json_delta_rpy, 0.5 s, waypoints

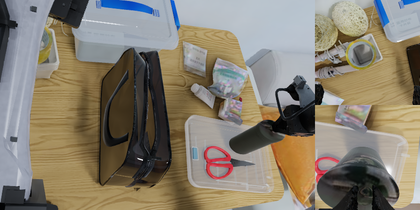R 313 -328 160, 13 7 -99, 27 -96 -3, 17. L 281 273 317, 48 1 -88, -1 -100 -2, 94. Camera -66 190 718, 48 -28 -83, 15 -91 39

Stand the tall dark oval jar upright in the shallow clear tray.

{"right": {"position": {"x": -4.4, "y": -8.1, "z": 3.0}, "rotation": {"roll": -2.0, "pitch": -0.5, "yaw": -2.2}, "grip": 0.00}, "left": {"position": {"x": 0.0, "y": -0.1, "z": 0.1}}}
